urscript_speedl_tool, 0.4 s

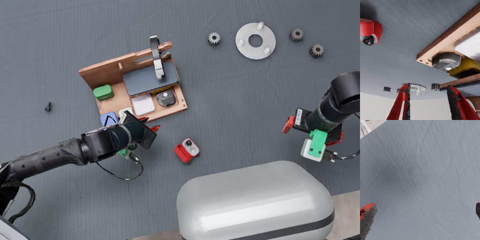R 320 821 163, -6 98 -17, -95 0 32, 98. L -82 904 219, 42 80 42, -77 8 63, 34. Camera 1024, 0 97 25, 100 0 0

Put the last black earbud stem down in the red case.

speedl(in_tool([0.000, 0.000, 0.000, 0.00, 0.00, 0.00]), a=5) # right
rq_move(0) # right
speedl(in_tool([0.171, 0.435, -0.020, -0.58, 0.13, -0.78]), a=5) # left
rq_move(166) # left
